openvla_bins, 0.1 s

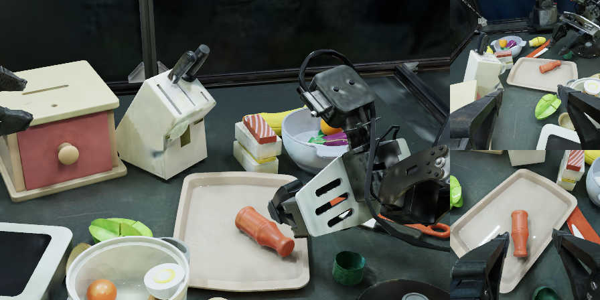R 75 52 719, -52 13 84, 78 -33 53, 50. L -206 -49 673, 92 3 38, 29 56 -77, 63. Camera 476, 0 -87 -50

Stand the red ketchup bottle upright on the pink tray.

127 129 129 128 128 128 202 128 128 128 128 128 128 255
